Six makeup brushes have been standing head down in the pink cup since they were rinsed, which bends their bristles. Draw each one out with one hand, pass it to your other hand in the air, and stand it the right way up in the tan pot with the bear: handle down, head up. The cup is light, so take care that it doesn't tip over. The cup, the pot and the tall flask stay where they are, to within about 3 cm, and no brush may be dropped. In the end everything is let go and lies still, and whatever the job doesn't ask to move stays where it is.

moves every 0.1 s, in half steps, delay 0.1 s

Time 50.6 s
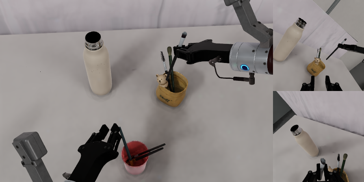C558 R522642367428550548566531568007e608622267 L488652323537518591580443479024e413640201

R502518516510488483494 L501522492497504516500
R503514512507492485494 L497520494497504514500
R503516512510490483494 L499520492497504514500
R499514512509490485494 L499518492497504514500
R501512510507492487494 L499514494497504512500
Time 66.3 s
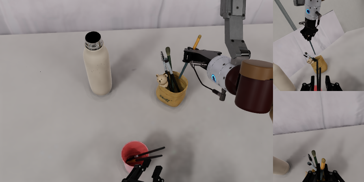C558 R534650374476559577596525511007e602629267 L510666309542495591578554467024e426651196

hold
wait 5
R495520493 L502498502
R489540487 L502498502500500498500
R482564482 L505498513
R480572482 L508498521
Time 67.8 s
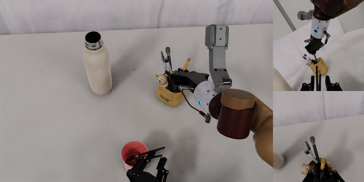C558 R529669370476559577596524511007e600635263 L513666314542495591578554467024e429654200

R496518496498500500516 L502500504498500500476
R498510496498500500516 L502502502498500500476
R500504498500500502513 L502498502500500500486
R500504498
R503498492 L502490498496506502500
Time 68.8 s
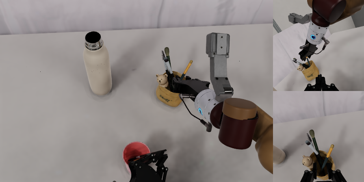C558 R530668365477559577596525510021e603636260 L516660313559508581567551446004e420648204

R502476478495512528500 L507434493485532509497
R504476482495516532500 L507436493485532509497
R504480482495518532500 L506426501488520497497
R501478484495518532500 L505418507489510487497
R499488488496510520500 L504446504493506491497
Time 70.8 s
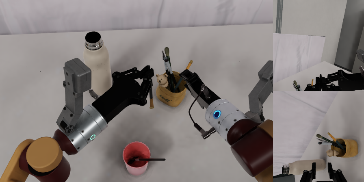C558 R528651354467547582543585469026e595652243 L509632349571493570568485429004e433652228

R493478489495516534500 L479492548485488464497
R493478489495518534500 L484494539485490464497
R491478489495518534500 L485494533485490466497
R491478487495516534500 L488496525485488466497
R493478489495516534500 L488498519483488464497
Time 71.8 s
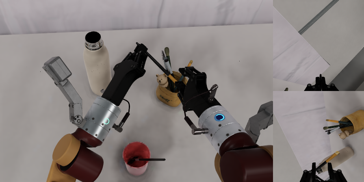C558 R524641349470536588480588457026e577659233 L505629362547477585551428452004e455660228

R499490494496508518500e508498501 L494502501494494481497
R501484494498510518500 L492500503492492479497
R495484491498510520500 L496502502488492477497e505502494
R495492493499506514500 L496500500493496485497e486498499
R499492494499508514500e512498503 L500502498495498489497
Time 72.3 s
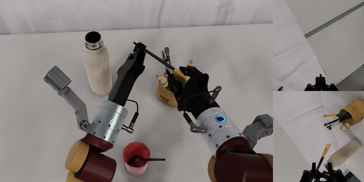C558 R523638347471534590462582457026e574660232 L504629362537476589539416461004e461662226

R503490494496510518500e514498505 L498498500492494483497
R499486494499508514500 L498500500492494481497
R498490496499504508500 L496500500497496490497e490500499
R498498496e506500503 L494504499e480498502
Re510498503
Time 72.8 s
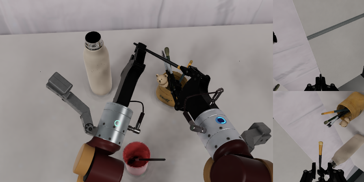C558 R523636346473533591451577458026e574660232 L504629362532476592530411466004e462662226

hold
hold
hold
hold
hold
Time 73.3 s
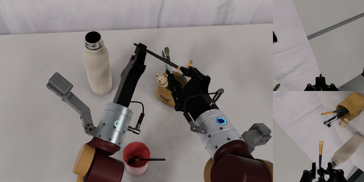C558 R523636346473533591451577458026e575660233 L504629362532476592531411466004e460662226

hold
R491508527
R483518553
R485522557500502500491
R490518547500502500491e503488536 Le475494508
R494512526498500500477e519490530 Le471494509
R501506512500500498482
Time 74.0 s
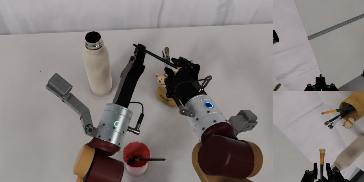C558 R520639356473532591450576458014e573658238 L504630362532476592531411466004e458661226

R500502504500500500491
R500504502500500500495e517496510
R500504502500500500495e521494512 L500500500500502500522
R502502502500500498495 L500500498500502500522e477494506
R506504499 L494500495500500500517e476496502
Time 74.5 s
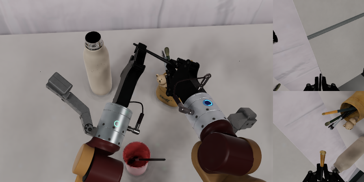C558 R520640357473532591451577459006e577657241 L504629362533476592530411466014e456661226

R510506497 L489500491
R516510496502498496495 L480502480
R521510494505496492495e543496496 L471506471500500502500
R518508496510490481495e556492501 L471506471505504513500
R510506497515484471495 L474504473510508523500
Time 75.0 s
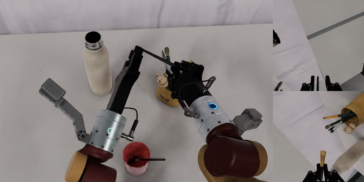C558 R523641356472530591458581460006e583657240 L500630357535476590533413464024e449660223

R506506499517482467495 L478506476512508527500
R506504499517482467495 L480508476512508525500
R506504501517482467495 L486510475512510525500
R506504503517482467495 L488512475512510527500
R506506505517482467495 L490514473512510527500
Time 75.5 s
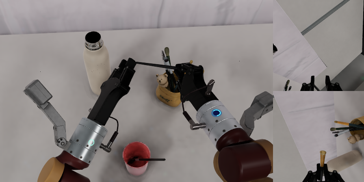C558 R523642356466526590487594468006e594653240 L497631351547476585548426452024e439657220

R506506505517482469495 L495516471512510525500
R506508505515482469495 L497518470512510525500
R505508507515482467495 L499518470512510525500
R503504506517482467495 L501520470512508527500
R503504506517482469495e529478511 L501520470512508527500
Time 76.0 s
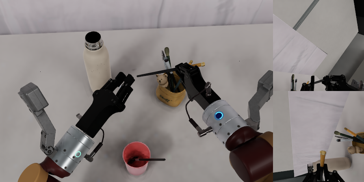C558 R524643357458524587519597483006e603648243 L496635344560479578559445440024e429653217

R501506508517482469495e525478510 L503520468512510525500
R503508508517482469495 L503520468512510525500
R503506508517482469495 L507522467510510525500
R503506508517482469495 L507522467510510525500
R501504510517482469495 L507524467512510525500
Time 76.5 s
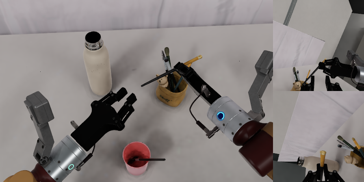C558 R523644359450524583548588503006e609642246 L498640336570487570564467431024e421648215

R501506510515482469495 L507524467512510527500
R501504510515482469495 L509524467512510527500
R501504510517482469495 L511522467512510525500
R501504510517482471495 L511524465512510525500
R501504510515482471495 L511524465512510525500
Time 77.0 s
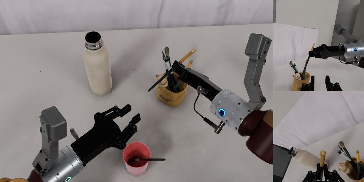C558 R522646361444527578568569525006e613636251 L501646328577497563563491423024e416643213

R501504510515482469495 L509524465512512525500
R501502510517482469495 L511524465510512525500
R501504510517480471495 L509524467512510525500e487486491
R501504510517480471495 L511522465512510525500e487486491
R503504510515482469495e504478516 L509522465512510525500
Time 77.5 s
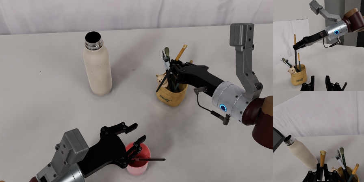C558 R521647363440532573578542546006e615630256 L504652320582510556555514418024e412638211

R501504508515482469495e502480516 L507522467512510525500
R499502506515482471495 L507522467510510525500
R499504506515482473495 L507520469510510525500
R504502504509488485495 L506512478507506515500
R506502503507490487495 L504508482505504511500
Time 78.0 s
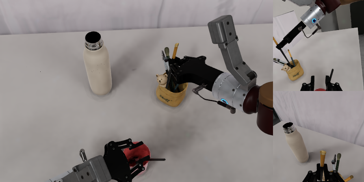C558 R520648365438538569577513562006e614625261 L506658313583523551543533416024e408634210

R504504502507490485495 L502510480507506513500
R504502502505490484495 L502512480505506514500
R502502500505492488495 L501508484503504510500
R502502500505492490495 L501506486505504511500
R502504500505490488495 L501508486505504511500
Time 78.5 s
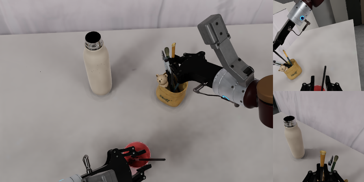C558 R520649366439542567573498568006e615622263 L506660309582530549535542416024e407632210

R504504500505490486495 L501508484503504510500
R502502500505492490495 L501504488503504508500
L501502494
R502502496
R502502496
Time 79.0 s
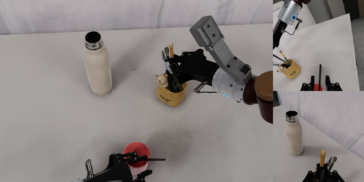C558 R520649367439544566569488571006e614619264 L507661307581533548530547417024e406630210

R502502496
hold
hold
hold
hold
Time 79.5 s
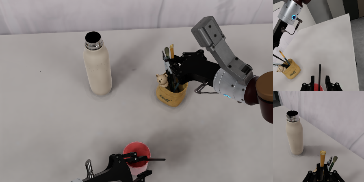C558 R521650366438544565569489572006e615620264 L507661306581533548530547417024e406631210

hold
R504518498 L510504505
R506538499 L521506508
R512566497 L533510513
R512578497 L538514520
R506558497 L527510515
R504554496 L519506510
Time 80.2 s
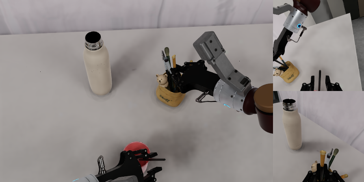C558 R523662366439544566569489572006e615622263 L514664310581533548530546417024e410636214

R506556499 L519508512
R507556495 L517506510
R504538496 L511504507
R500516498498500500517 L506502505500500500475
R500510498498500500517 L504502500500500500475
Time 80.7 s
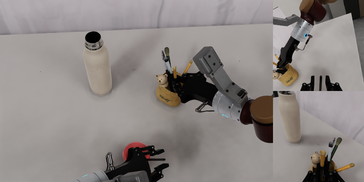C558 R525671366439544566569489572008e613625262 L516665311581533548530546417014e412639216

R496504498500500500513 L502502500500500500486
R496504498
R503498492 L506488499
R509490487 L511474495
R520478478 L517448490
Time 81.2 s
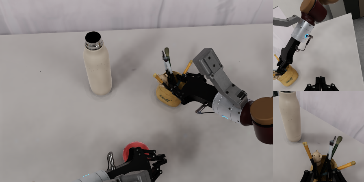C558 R525671365439544565569489572021e614625261 L517664311581534548530546417004e412639216

R527468474 L519432488
R518478482 L513448491
R513480485495504512500 L513448491
R512476479488508525500 L515440489
R511480487492506517500e512512475 L513448493
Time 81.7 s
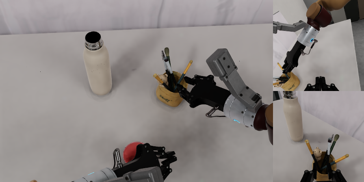C558 R529665360437543565570496571021e620623257 L521652308581534548530546416004e412637218

R505482488490508519500e506516478 L510446497499496492496
R500478484485510529500 L510436499495492486496
R501484488490506519500 L510446499499494488496
R499484490492508519500 L494460522496492482496
R493476487487510529500 L478460544490488473496
